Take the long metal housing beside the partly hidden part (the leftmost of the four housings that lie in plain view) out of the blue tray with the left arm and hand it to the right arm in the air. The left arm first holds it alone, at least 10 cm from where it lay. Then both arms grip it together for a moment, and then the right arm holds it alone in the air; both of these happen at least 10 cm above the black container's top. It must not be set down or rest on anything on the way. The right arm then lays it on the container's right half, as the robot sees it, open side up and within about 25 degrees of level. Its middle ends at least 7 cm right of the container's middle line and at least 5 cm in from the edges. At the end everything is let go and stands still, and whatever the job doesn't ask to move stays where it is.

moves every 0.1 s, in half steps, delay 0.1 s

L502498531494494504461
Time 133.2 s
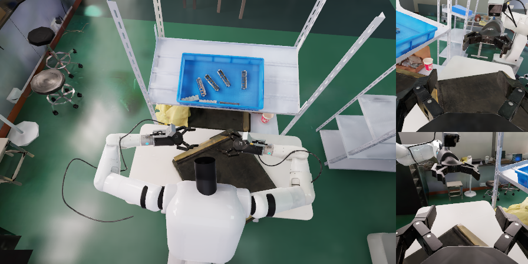C562 R534768375403512521522504598096e634759304 L512765380598513515516494401097e402756315

L503494560488488508461
L501492553492490508472
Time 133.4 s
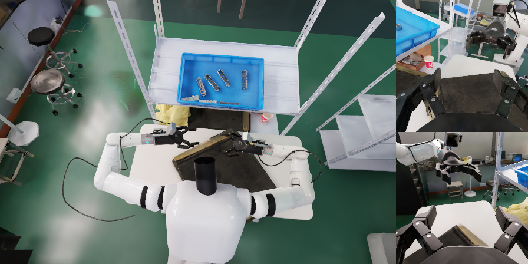C562 R534768375403512521522504598096e634759304 L512765384597515517519490402077e402755316

L502494551492488508491
L503496564488486508500
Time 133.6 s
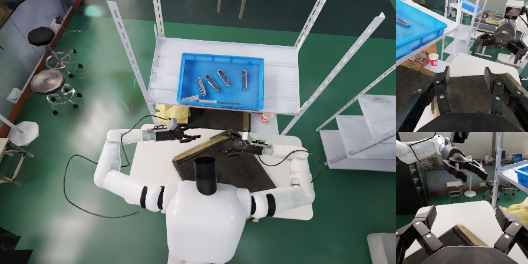C562 R534768375403512521522504598096e634759304 L513764391596519521524485404059e402753319

L501492574487484510500
L501494553492488508500
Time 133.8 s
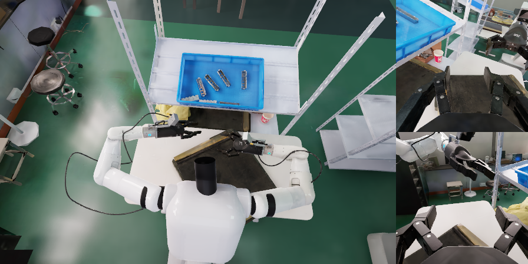C562 R534768375403512521522504598096e634759304 L513764399594523526531481407059e402751322

L502494551492488508500
L504496563488484508500
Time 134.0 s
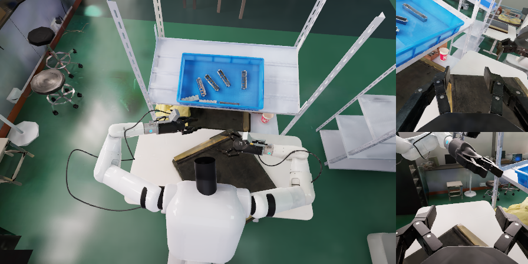C562 R534768375403512521522504598096e634759304 L513763403592527529535478409059e403748325

L505490574490482509500
L504494545495490507500
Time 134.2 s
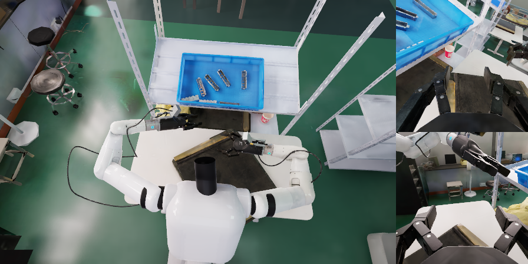C562 R534768375403512521522504598096e634759304 L513762411589531534542475413059e403746328

L504494547495488507500
L504496561486482507500
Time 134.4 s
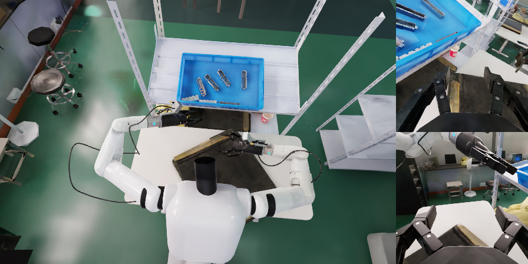C562 R534768375403512521522504598096e634759304 L513762414588532536544474414059e404744330

L505490570489480510500
L505492570489480510500
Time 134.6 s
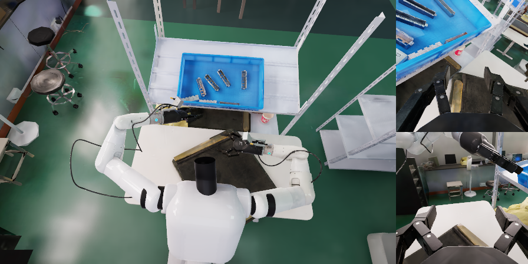C562 R534768375403512521522504598096e634759304 L513762421584537540551470420059e405741333

L506494572489478510500
L505494563492480509500
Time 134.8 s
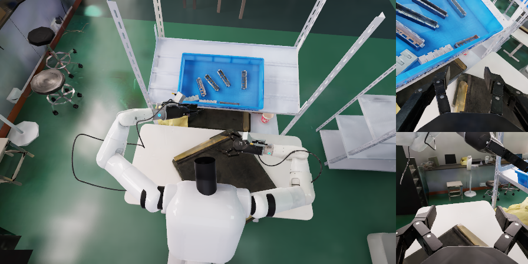C562 R534768375403512521522504598096e634759304 L513761430578543546561467428059e408736338

L507492564493480510500
L508494569489474510500
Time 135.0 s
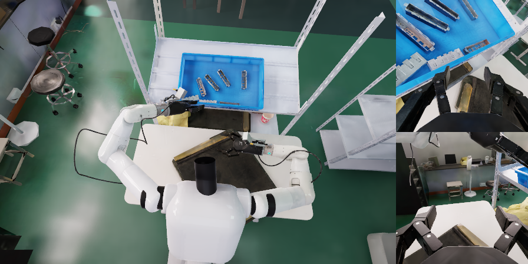C562 R534768375403512521522504598096e634759304 L514761435574546549566467432059e410733342

L508494553492480508500
L508494553496480509500
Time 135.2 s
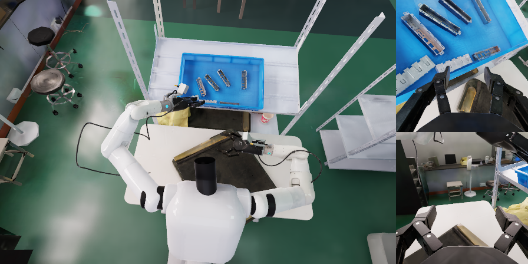C562 R534768375403512521522504598096e634759304 L514760441568550553572466440059e414729346

L504500567489470510500
L508494543496482509500
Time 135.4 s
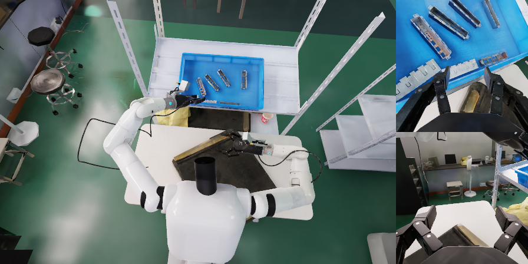C562 R534768375403512521522504598096e634759304 L514760449559555559580465452059e419724351

L508496538499480508500
L500506550494468508500
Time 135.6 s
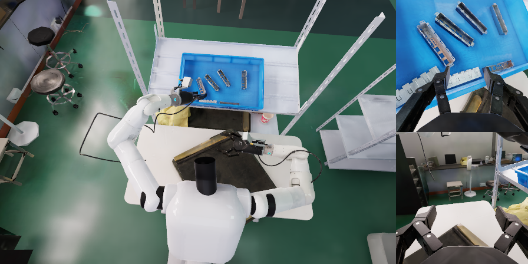C562 R534768375403512521522504598096e634759304 L515760452555557561583466456059e423721354

L511496535501482509500
L509498530501482509500
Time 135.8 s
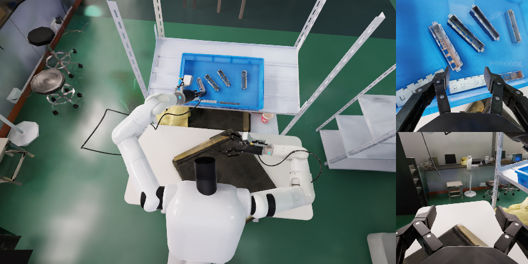C562 R534768375403512521522504598096e634759304 L515760457548559565588467465059e428718357

L499506537497472507500
L510500526499480506500
